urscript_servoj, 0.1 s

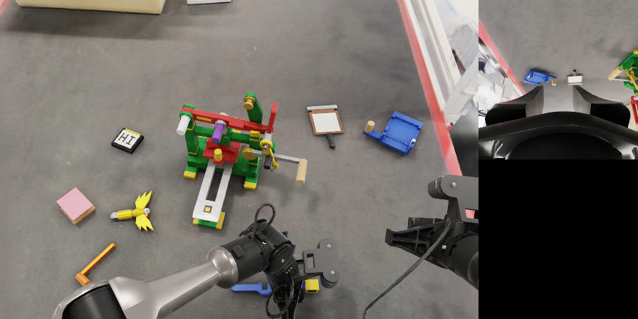R joints -1 60 -52 -1 48 1, 278 -312 231, 61 -1 -79, 3 100 1, 34. L joints -56 129 -97 -14 52 42, 245 -126 21, 0 -28 -96, 100 0 0, 36. Camera 22 -23 795, 56 0 -83, 1 -100 0
servoj([-0.0248, 1.0441, -0.9040, -0.0152, 0.8352, 0.0175]) # right
rq_move(154) # right
servoj([-0.9720, 2.2482, -1.6948, -0.2471, 0.8990, 0.7253]) # left
rq_move(147) # left

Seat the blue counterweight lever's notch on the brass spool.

servoj([-0.9721, 2.2492, -1.6867, -0.2605, 0.8707, 0.7364]) # left
rq_move(150) # left
